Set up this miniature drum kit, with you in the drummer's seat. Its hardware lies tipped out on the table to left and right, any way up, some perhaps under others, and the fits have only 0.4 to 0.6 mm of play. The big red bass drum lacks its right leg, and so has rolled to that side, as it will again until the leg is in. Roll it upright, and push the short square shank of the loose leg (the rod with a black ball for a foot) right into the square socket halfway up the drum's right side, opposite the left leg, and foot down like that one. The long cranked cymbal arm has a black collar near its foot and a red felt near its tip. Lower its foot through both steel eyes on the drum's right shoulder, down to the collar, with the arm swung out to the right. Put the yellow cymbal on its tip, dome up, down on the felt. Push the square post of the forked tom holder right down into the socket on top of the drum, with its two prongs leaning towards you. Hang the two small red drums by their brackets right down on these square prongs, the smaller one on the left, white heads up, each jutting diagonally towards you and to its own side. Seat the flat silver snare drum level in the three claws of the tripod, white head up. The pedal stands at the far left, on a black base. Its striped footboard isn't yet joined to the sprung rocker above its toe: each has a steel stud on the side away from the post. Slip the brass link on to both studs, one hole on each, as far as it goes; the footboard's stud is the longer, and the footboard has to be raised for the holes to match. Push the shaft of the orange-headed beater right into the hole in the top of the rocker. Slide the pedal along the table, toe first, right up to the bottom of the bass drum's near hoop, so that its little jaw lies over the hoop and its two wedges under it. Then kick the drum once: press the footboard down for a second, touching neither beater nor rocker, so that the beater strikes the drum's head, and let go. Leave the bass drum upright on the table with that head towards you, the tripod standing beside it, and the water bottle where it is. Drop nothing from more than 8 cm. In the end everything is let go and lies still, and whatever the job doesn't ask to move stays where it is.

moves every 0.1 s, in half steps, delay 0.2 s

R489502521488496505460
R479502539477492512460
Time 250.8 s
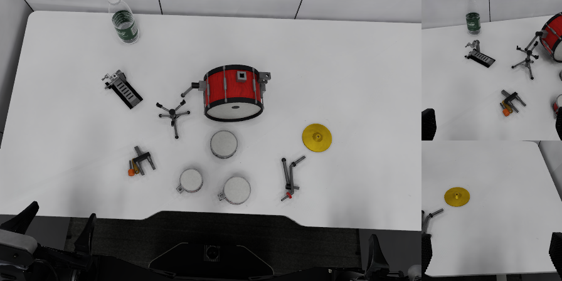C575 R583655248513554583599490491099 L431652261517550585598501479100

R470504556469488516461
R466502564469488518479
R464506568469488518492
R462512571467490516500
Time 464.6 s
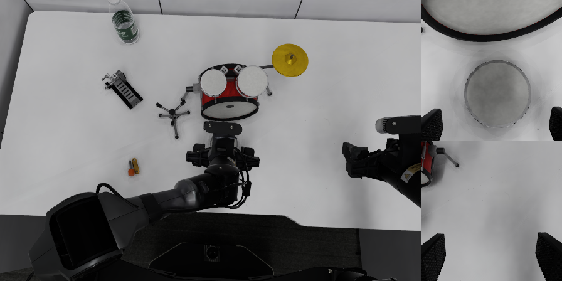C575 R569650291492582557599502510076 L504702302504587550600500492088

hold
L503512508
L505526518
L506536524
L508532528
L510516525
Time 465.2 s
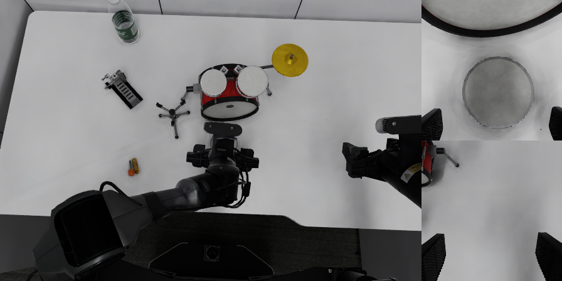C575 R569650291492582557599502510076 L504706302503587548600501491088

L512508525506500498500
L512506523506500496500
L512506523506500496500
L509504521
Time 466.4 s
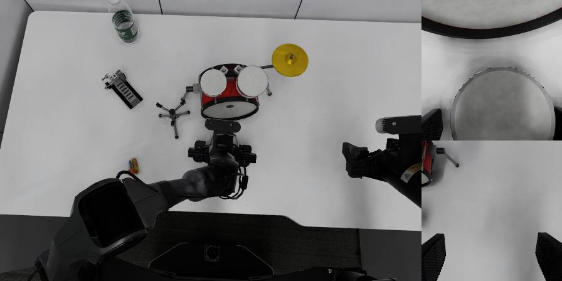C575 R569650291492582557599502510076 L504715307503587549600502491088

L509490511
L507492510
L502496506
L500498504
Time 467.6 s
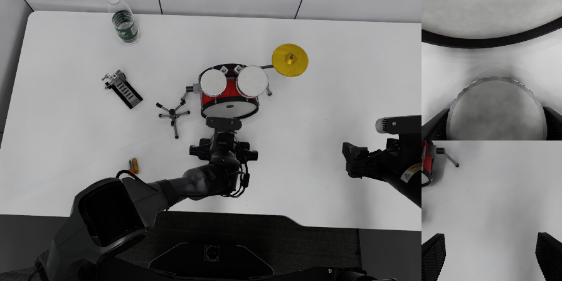C575 R569650291492582557599502510076 L505714308504586550600500491071

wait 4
L496472500
L492442501
L480410501504498496490
L466386504506494494490
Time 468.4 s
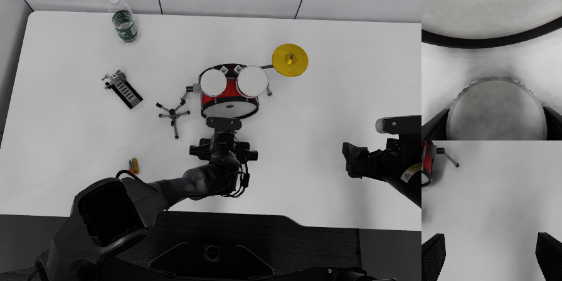C575 R569650291492582557599502510076 L505713308504587550600500491071

L446380503510490493490
L432384500508488495490
L420396501508488495490
L416406503506488498490
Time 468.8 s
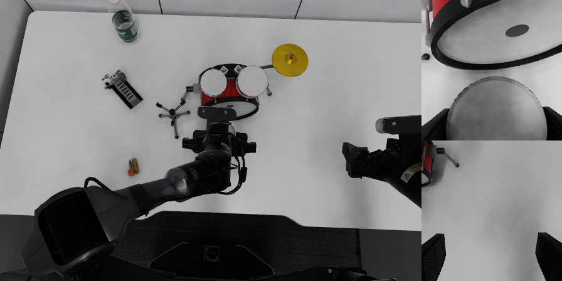C575 R569650291492582557599502510076 L502695310508584554600495493071

L415436518500486500490
L416464529496486504490
L435484524494490506490
L442502530492490507490
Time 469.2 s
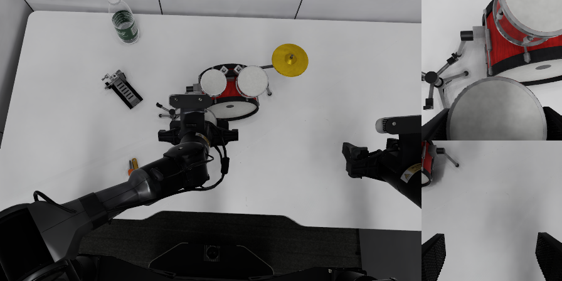C575 R569650291492582557599502510076 L490681313506582557600493500071

L448512533490490507490
L454514535490490507490
L468510528492494505490
L475512520494496502490
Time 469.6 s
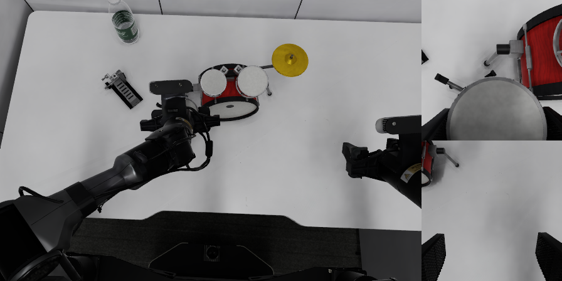C575 R569650291492582557599502510076 L480682319499584554600497507071

L479512515494496502490
L481512515494496502490
L487510513
L489508511496498500490
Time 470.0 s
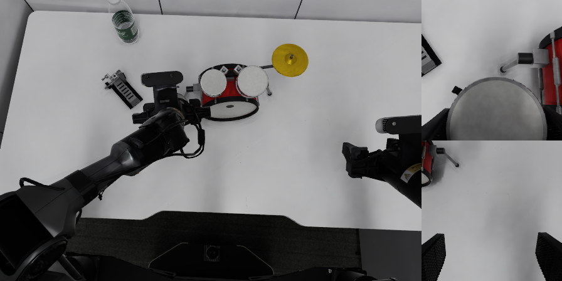C575 R569650291492582557599502510076 L475685323495586551599500510071

L494504506
L498504506
L502506504
L502510504500500498490
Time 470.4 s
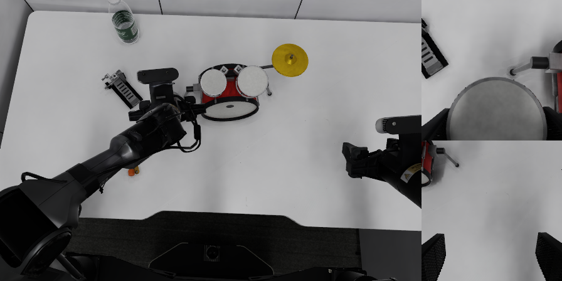C575 R569650291492582557599502510076 L472687324493587549599501512071

L502510504
L502506502
hold
hold
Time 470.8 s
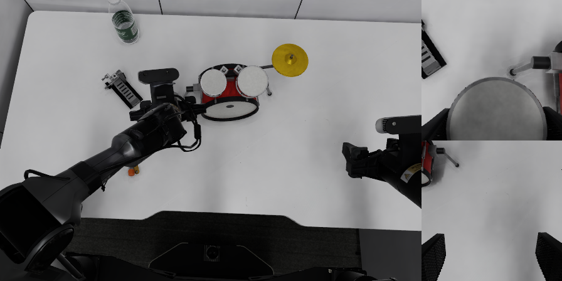C575 R569650291492582557599502510076 L472688325493587549599501512071

hold
hold
L500500502506500500490
L500504502510500501490
L498504500508500501490
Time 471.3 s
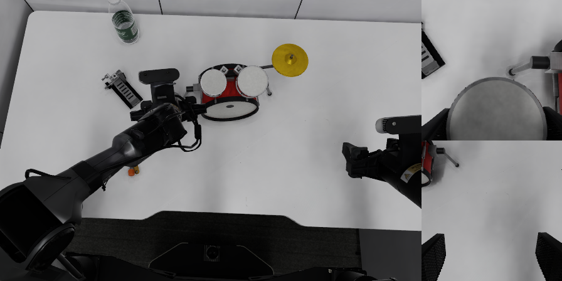C575 R569650291492582557599502510076 L473689325493587549599501512071

L502502498
L504502498
L504504496
L504506496
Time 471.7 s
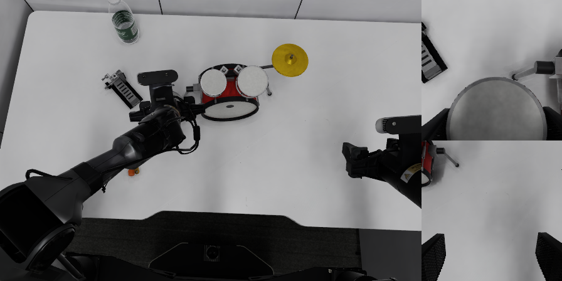C575 R569650291492582557599502510076 L472689326492585552599501513071

L504508496
L504508494
L504510494
L504510494
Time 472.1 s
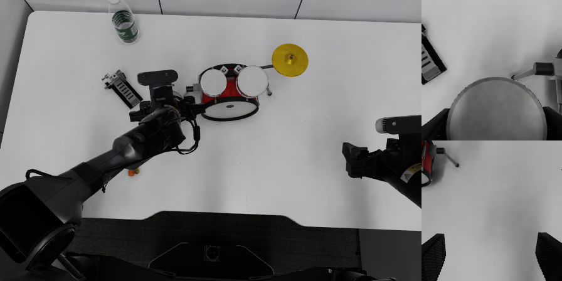C575 R569650291492582557599502510076 L472689326493584553599501513071

L504510494
L504510494
L503510492
L503510492
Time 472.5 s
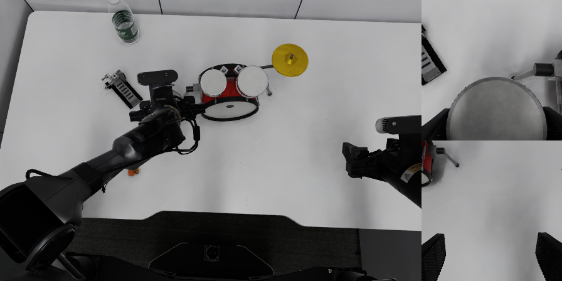C575 R569650291492582557599502510076 L472689326493584553599501513071

L504508494
L504508494
L500500500500500500490
hold
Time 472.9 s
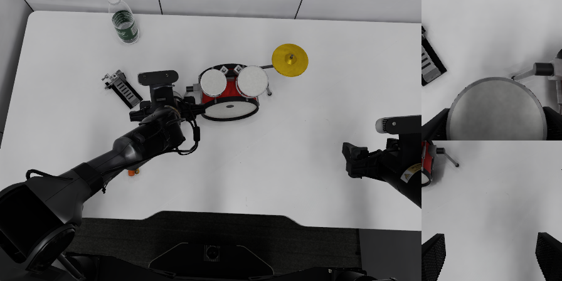C575 R569650291492582557599502510076 L472689326492584554599501512071

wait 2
L500494500
L500488500
L500484500
L502490498498500500490
L502496494496500502490
L500494496
L500494500
L498494500
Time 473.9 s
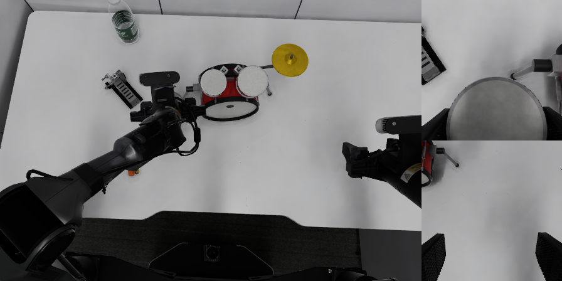C575 R569650291492582557599502510076 L472690326493585553599502510071

L498496500
L498498500
L498500500
L498500500
L498502500
L498504500
L498504500
L498504500
L498504500
L498504500
L498504500
L498504500
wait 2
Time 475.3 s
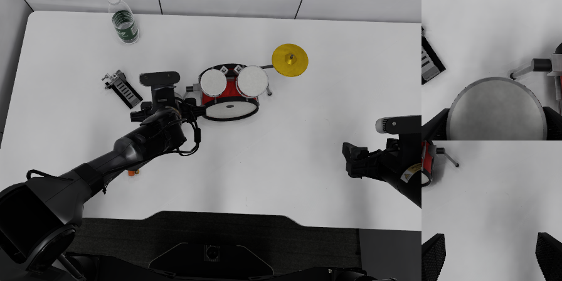C575 R569650291492582557599502510076 L472690326493585553599502511071

hold
L498500498
L496498498
L496498498
L494498496
L494498498
L494498502
L496498502
L500498502
L500498500
L502498496
L500498496
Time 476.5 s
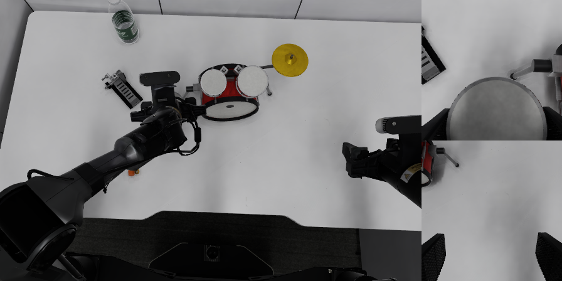C575 R569650291492582557599502510076 L472690326492585553599502511071

L496498496
L496498498
L498498500
hold
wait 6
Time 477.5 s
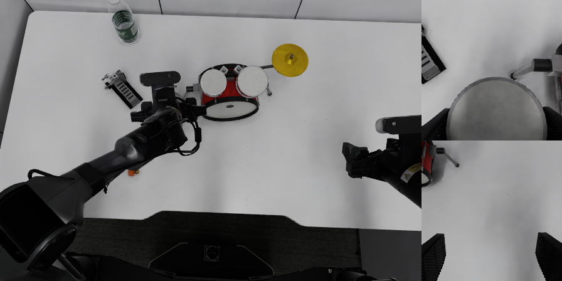C575 R569650291492582557599502510076 L472690326492585553599503511071

hold
hold
hold
hold
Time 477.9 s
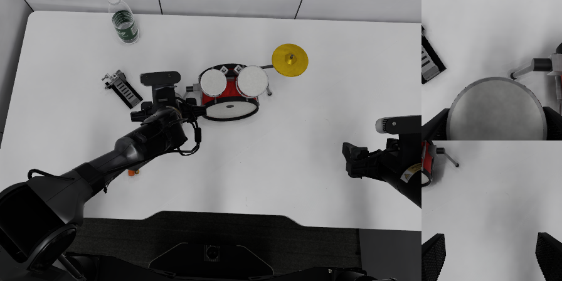C575 R569650291492582557599502510076 L472690326492585552599503511071

hold
L498496498
L498492498
L498494498
L500494500
L500494500
L500494500
L500494500
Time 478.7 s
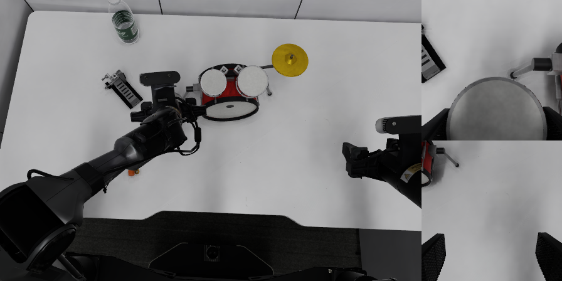C575 R569650291492582557599502510076 L472690325492585552599502511071

L500494500
L500494500
L500494500
L500494502
L500494502
L500496502
L498496502
L498496502
L498496502
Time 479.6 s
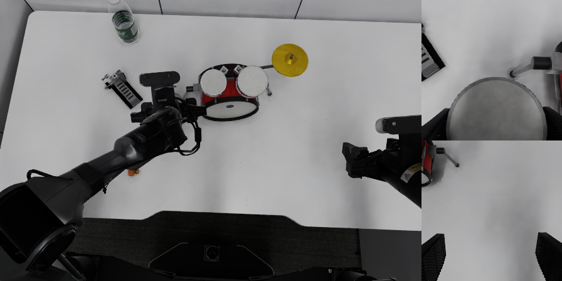C575 R569650291492582557599502510076 L472690325492585552599502512071

L500496502
L500496502
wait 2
L502500504
L502504504
L502502504
L502502504
L502504502
L502504502
L502504502
L502504502
L502504502
L500504500
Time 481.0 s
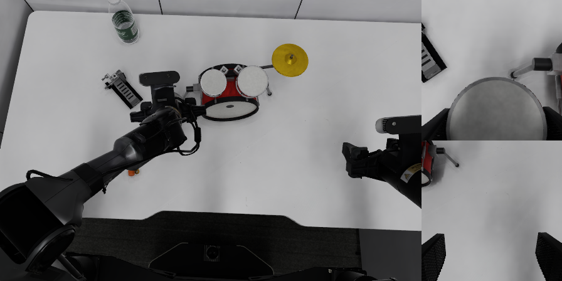C575 R569650291492582557599502510076 L472689325492585552599502512071

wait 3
L500504502496500500490
L502506502494500500490
L502504502
L502504500
L502504498
